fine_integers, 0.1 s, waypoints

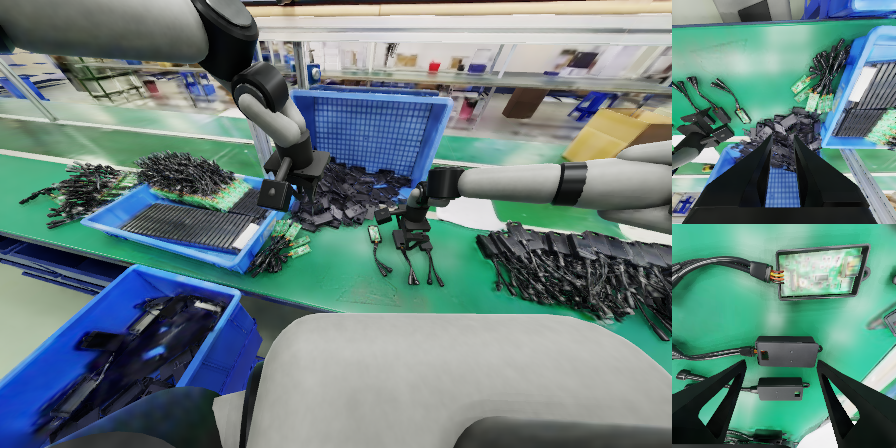R 448 -158 29, -1 0 -100, 100 2 -1, 85. L 381 124 238, 15 -5 -99, 25 97 0, 26. Base. Camera 62 61 482, 70 0 -72, 1 -100 0
44829,-15784,2901,-21976,-22343,163,8528,38062,12438,23834,3812,29568,-382,2585,0,0,0

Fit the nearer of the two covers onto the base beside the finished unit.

45170,-15928,1944,-22104,-22497,213,8458,38061,12447,23816,3701,29616,-425,2634,0,0,-15
